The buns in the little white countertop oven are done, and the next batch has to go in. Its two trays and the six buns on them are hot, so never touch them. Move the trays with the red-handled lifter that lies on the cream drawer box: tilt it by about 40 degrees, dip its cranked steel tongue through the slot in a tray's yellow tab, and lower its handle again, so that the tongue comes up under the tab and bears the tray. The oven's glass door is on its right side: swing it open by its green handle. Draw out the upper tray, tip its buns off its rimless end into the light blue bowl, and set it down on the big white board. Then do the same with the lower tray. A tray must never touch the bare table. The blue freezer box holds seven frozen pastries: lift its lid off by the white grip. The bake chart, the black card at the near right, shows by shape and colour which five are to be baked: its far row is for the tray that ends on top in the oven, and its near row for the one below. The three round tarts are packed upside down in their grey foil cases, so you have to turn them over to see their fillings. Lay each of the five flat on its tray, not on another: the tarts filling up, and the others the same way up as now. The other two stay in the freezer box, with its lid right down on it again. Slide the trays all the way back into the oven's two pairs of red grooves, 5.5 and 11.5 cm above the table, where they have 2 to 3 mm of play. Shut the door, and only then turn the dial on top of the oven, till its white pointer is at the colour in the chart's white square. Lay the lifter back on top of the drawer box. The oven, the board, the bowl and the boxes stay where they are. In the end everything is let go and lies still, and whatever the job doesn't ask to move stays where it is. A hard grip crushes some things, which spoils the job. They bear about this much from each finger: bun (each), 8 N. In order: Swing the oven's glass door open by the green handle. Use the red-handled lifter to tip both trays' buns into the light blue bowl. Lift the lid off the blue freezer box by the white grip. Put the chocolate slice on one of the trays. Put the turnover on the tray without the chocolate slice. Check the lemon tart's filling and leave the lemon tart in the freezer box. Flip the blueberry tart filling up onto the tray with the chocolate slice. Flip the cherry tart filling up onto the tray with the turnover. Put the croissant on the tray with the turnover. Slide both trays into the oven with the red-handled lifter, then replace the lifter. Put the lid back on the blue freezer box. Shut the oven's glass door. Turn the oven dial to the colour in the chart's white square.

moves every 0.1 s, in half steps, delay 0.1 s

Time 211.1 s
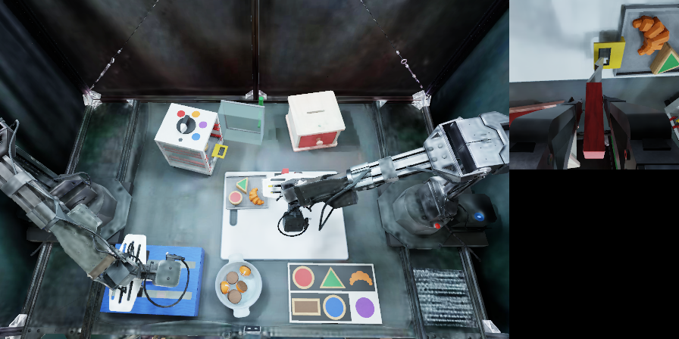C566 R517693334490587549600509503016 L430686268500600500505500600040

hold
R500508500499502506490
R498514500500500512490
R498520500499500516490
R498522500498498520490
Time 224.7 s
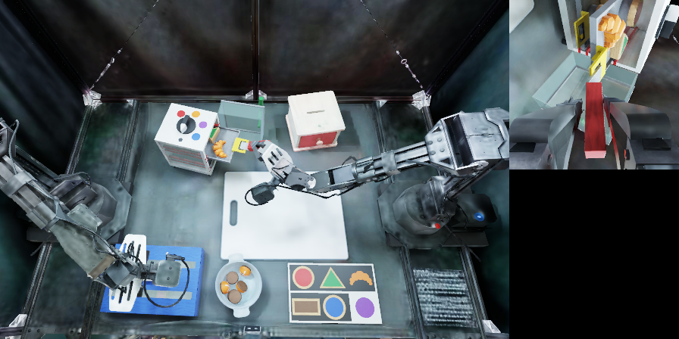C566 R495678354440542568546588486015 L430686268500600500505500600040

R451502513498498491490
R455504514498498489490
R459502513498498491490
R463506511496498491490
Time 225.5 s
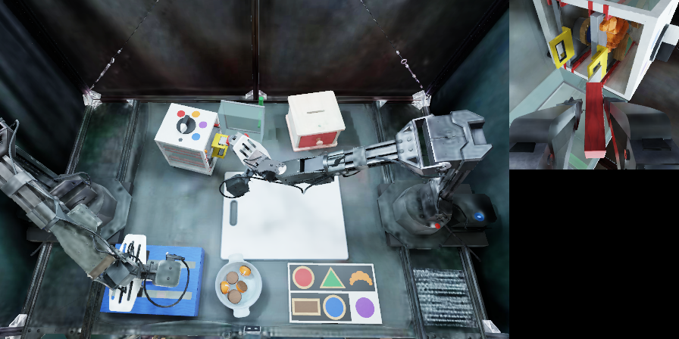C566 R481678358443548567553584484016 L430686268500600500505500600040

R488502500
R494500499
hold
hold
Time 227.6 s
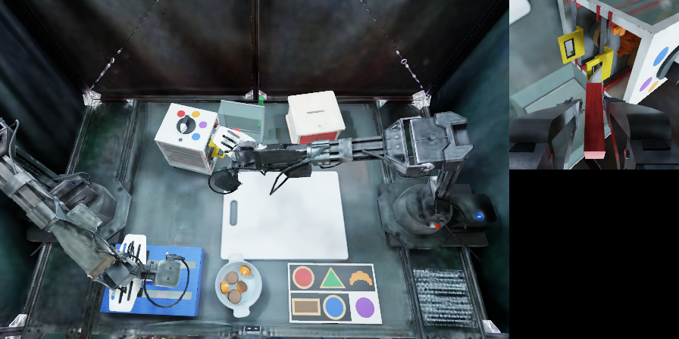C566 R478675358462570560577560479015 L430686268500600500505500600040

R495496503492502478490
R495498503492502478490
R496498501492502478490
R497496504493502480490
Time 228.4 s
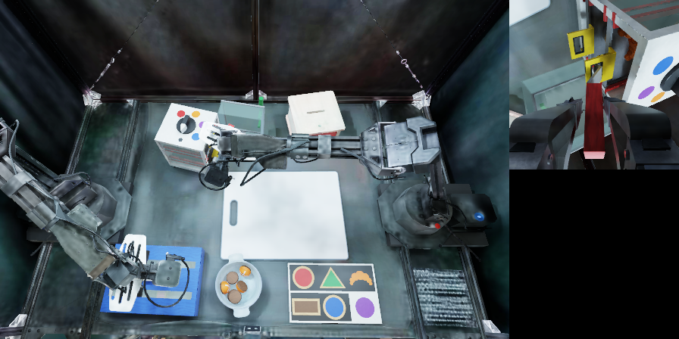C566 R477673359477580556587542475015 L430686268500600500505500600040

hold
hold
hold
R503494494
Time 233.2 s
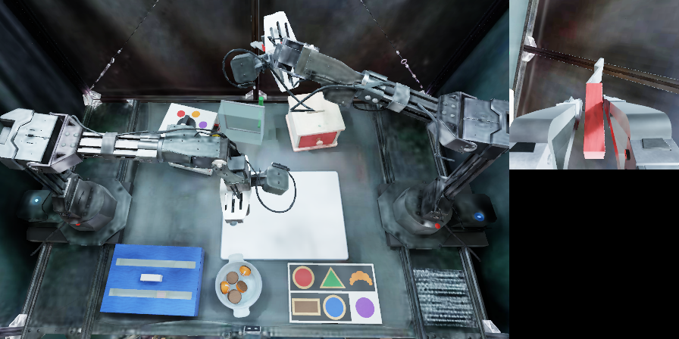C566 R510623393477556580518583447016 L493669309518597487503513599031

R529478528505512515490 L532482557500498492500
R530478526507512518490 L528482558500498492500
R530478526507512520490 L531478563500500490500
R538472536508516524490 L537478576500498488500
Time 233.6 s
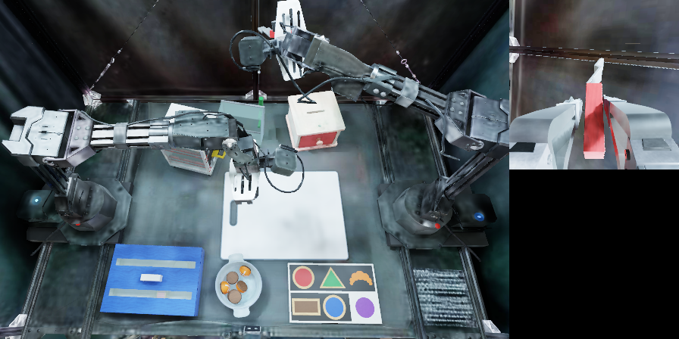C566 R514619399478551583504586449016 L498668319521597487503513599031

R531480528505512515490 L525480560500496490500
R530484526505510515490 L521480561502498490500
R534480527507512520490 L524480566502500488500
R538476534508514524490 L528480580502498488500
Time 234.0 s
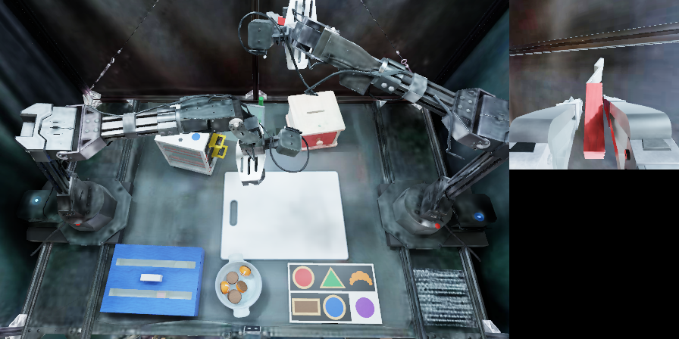C566 R519616403479546586493587451016 L501668327524596488503512599031

R528484524505510517490 L521480561502496490500
R530488526507508518490 L517482562502498490500
R532486526508508522490 L518480566502500488500
R540484534510510524490 L519482581502498488500
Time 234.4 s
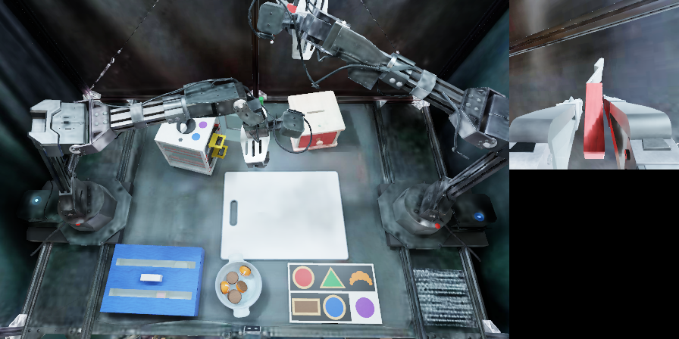C566 R524613408479540589479587456016 L504668338528595489503511599031

R530490524505508515490 L513480563502496490500
R529492522505506517490 L510478565504498491500
R530498524506506521490 L510480567504500489500
R537496531509506528490 L511480581504498489500
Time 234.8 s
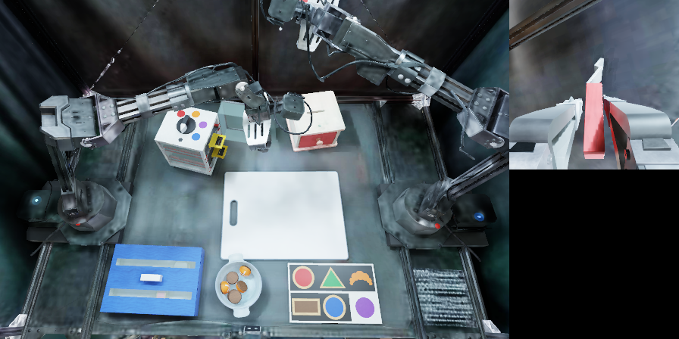C566 R529610413478534591466585460016 L506668350531595490502509600031

R530500522505504517490 L506480564504496491500
R525510517503500517490 L504482566504498491500
R527516519504498523490 L503480570506500489500
R534520525505498527490 L503482582506498489500
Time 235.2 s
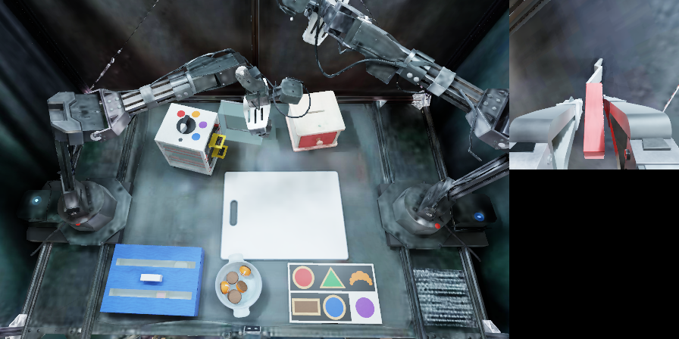C566 R534610418476528593454581463016 L507668361534594492502507600031

R527514519503500517490 L502480565506496489500
R521530510499496516490 L498478565506498489500
R517546505496492522490 L499480569506500489500
R521556506495488526490 L496480585506498489500
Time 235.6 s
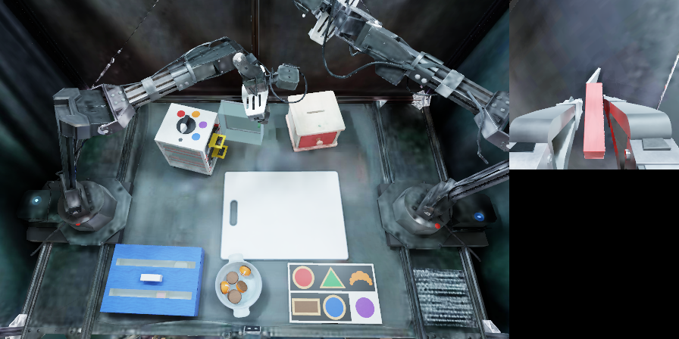C566 R538614421471524593444574463016 L506668372537593495502505600031

R517540505495492515490 L494480566506496491500
R513552496492490513490 L490480563506496491500
R510568488487488518490 L491480568508500489500
R513582484484484521490 L491478582508498487500
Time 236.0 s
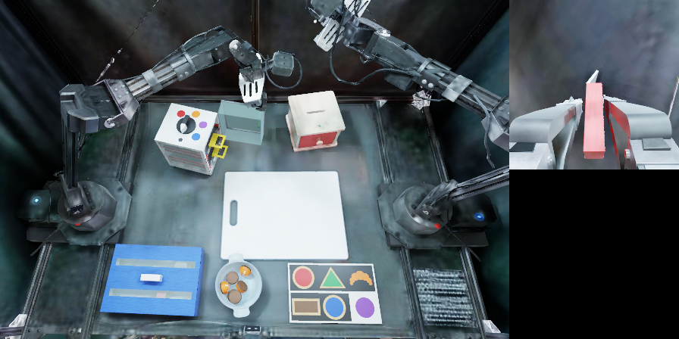C566 R541622421463523590438566457016 L505669383539592498501502600031

R512558488488490512490 L490478565506496491500
R510564481486488510490 L493476537505498493500
R506574471481486513490 L500476510503500494500
R508586469477484514490 L504474499503502494500
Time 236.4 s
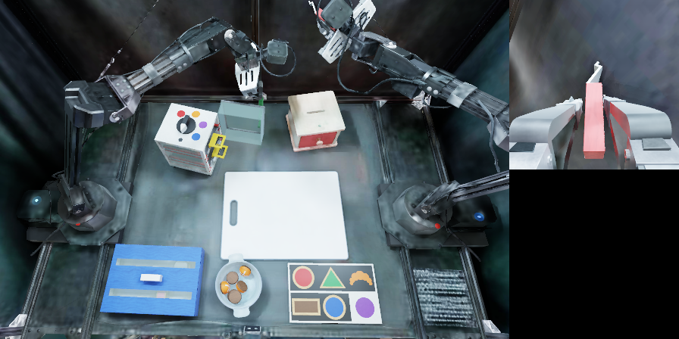C566 R543631419454526585436557448016 L503669392540591500498501600031

R511590463475486514490 L504476499503502494500
R510590459473486515490 L506474501503502494500
R506590454473486515490 L504476499
R508588449471488515490 L502482498
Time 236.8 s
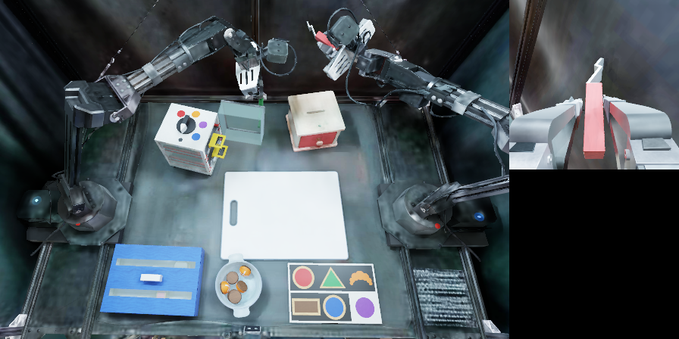C566 R544644413444533576438544435016 L504668392542591500499500600031

R508586447471488513490 L500486498
R508584445469488513490 L498488500
R509582441469488513490 L500490500
R512582437468490510490 L498496500
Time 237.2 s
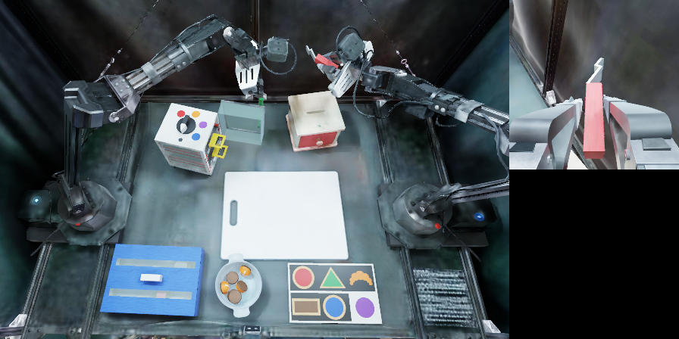C566 R545656405436539566439528426016 L504667392542591501499500600031

R510576437470490511490
R508576434470490511490
R511576433468490510490
R509564441472492511490
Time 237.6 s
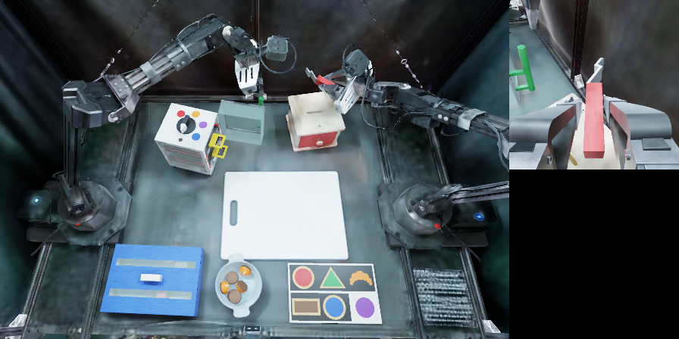C566 R547667395430544556443512418016 L504666392543591501499499600031

R506566454477494506490
R505568464479496502490
R505564472484498501490
R506562481486500501490
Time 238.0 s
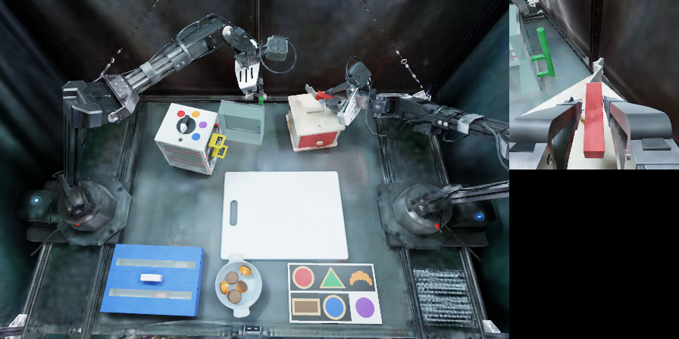C566 R547674389427547549446504416016 L504666392543590501499499600031

R505556485490502500490
R504552489490502500490
R503546486490502500490
R501538486490500500490
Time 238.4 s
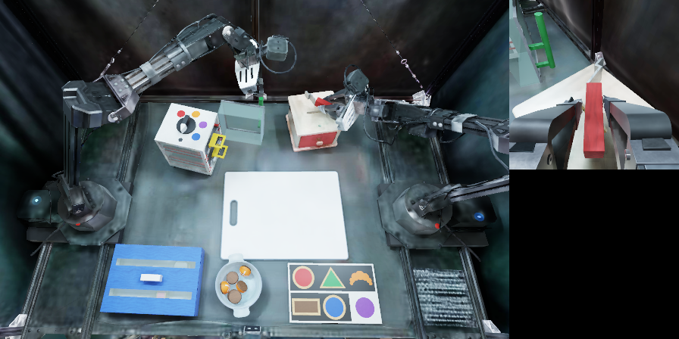C566 R548680389427547549446502416016 L504666392543590501499499600031

R500534488492500500490
R500536490494500501490
R500536492
R497538493494500501490
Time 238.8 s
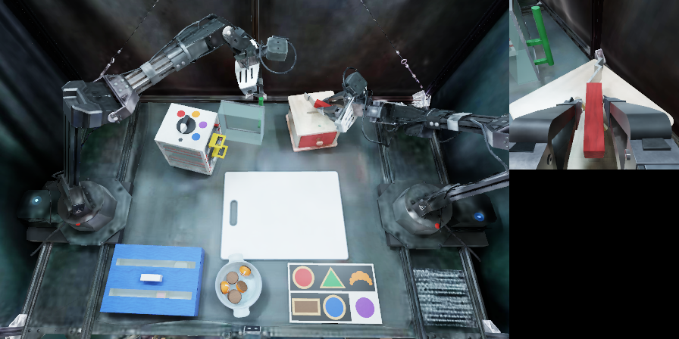C566 R547682390427547549446503416016 L504667392542591501499499600031

R500534492494500501490
R500528488494500501490
R501524486492500500490
R501522486492500499490
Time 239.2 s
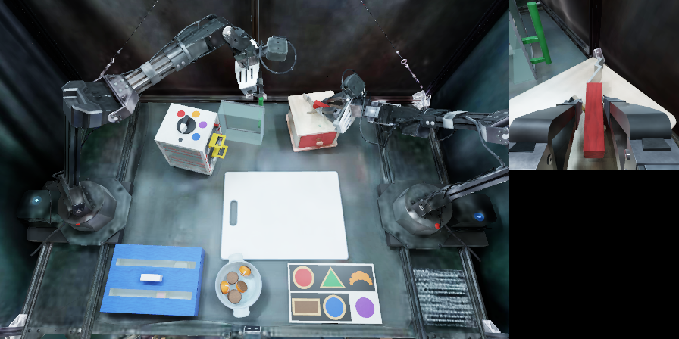C566 R547684391426546550445503416016 L504667392542591501499499600031

R503522486492500499490
R503522486492500499490
R500516490
R500512492
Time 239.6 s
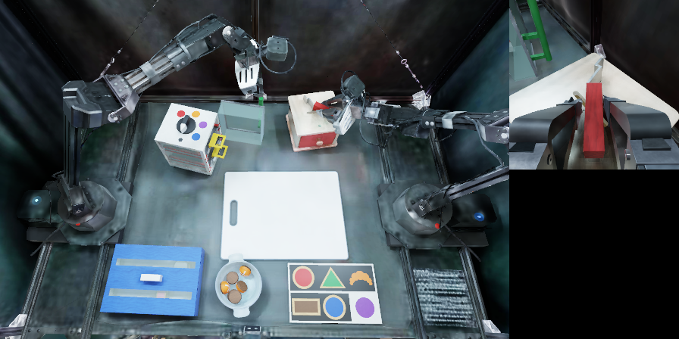C566 R547686390427548549445501416016 L504666392542591501499499600031

R499506496
R501504496
R500500498
hold
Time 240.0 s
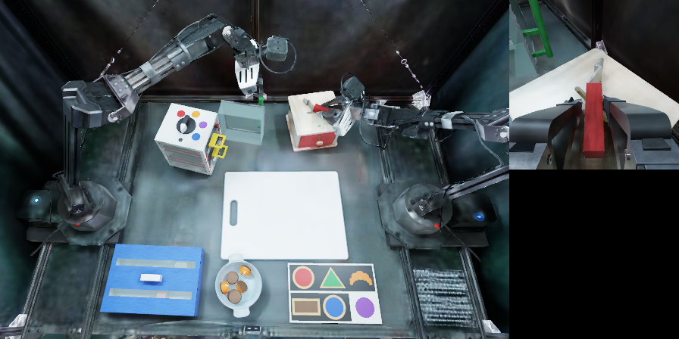C566 R548686389427548548445500416016 L504666392542591501499499600031

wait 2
R500498502502500502530 L500524500
R500498500502500500530 L502548500
R500498500502500500524 L502558498
R502500500500500500506 L500556500
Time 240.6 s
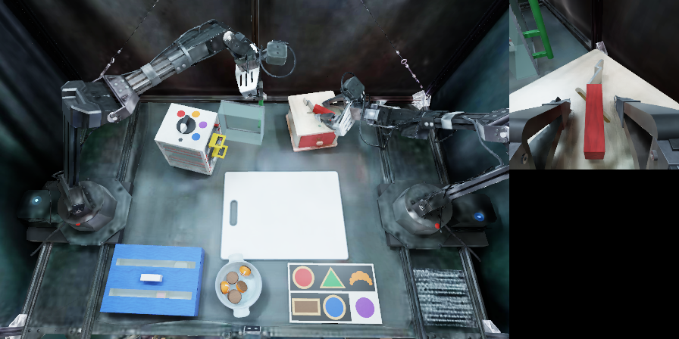C566 R547686389427548548445500417044 L504672392542591501499499600031

R516480491 L501534494500502502486
R530458481 L504514491500504502486
R538436481 L508508479499508506492
R539428485 L509506473500512508500
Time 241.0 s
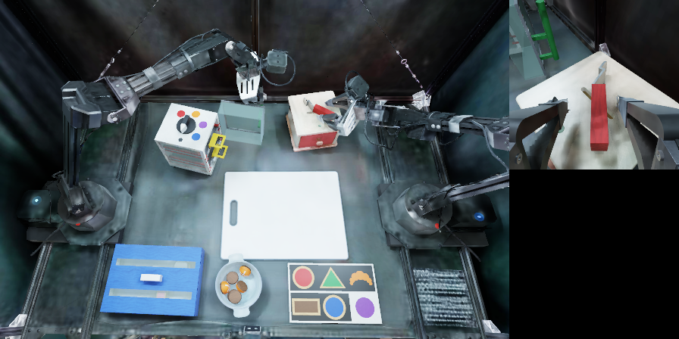C566 R550680386426548547446498416045 L504676390542591500501500600017

R532446490 L510506479501510506500
R519440497505500497500 L513508476500514508500
R507424503507500497500 L513512472500516510500
R504418511506500499500 L514512468500516510500
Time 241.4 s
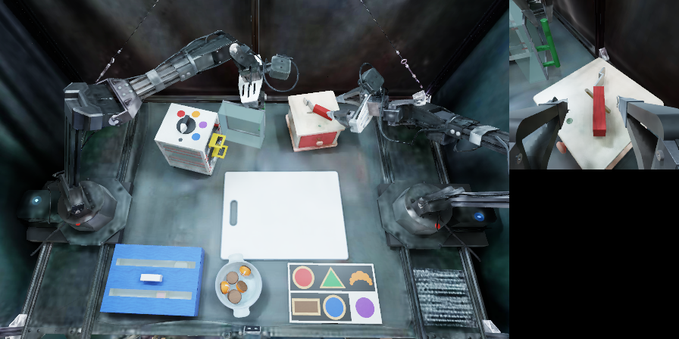C566 R554671383426549547445497416045 L505675386538593497508499600017

R504442513508500500500 L512512456501522514500
R504468513506500499500 L510514445503530519500
R504480513 L509512432505536519500
R501482514 L503514427506538521500
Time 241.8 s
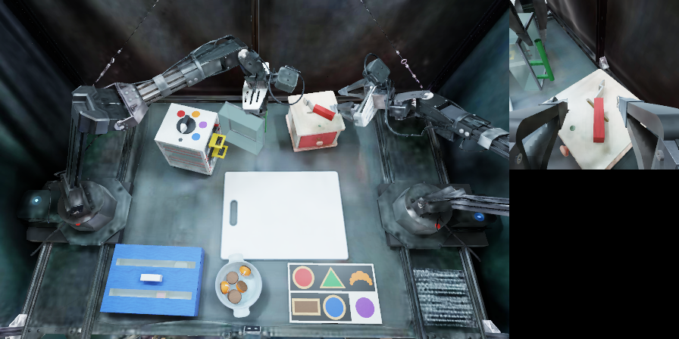C566 R554666383426549546447499415045 L506676376529596494524499597017

R501482514 L493516428506538521500
R501484514 L487514428507538520500
R502488511 L476512430507538520500
R501492506 L466506431509538518500
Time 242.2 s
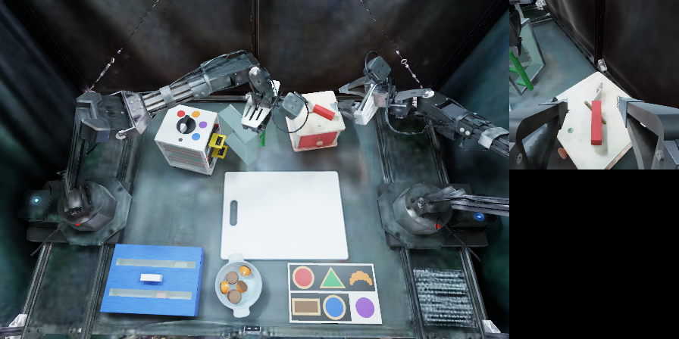C566 R554664384426548547446500416045 L505677364516598493547499588017

R501496504 L458506433509540516500
L451504436509540516500
L443504447510538514500
L440504452510538512500
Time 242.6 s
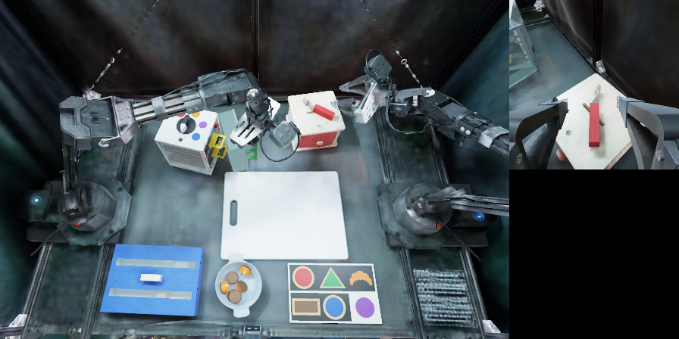C566 R555663384426548548446500416045 L497677352506600495568499574017

L442506461508534510500
L443506469507530507500
L449508478505526505500
L454508483503522505500
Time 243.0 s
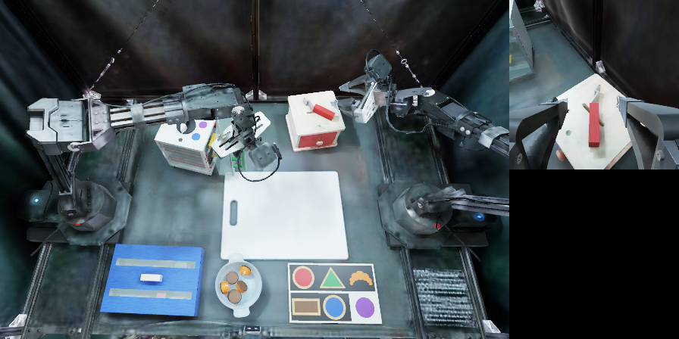C566 R555663384426548548446500416045 L488676345503600499581498558017

L465510489501516504500
L473512493501512504500
L482510497501508504500
L492512500
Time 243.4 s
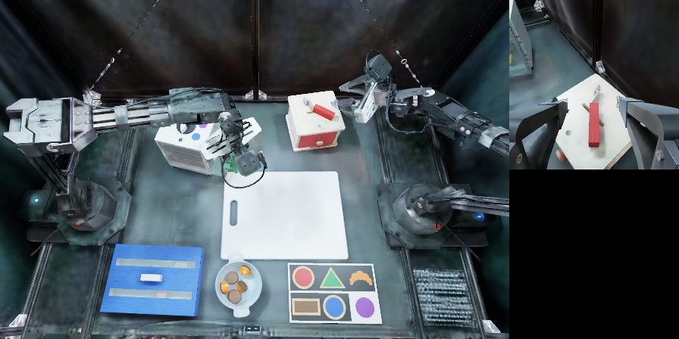C566 R555663385426548548446500416045 L483676343503600500586498551017

L493512503
L494512501
L496484501499498506500
L498452502499498506500
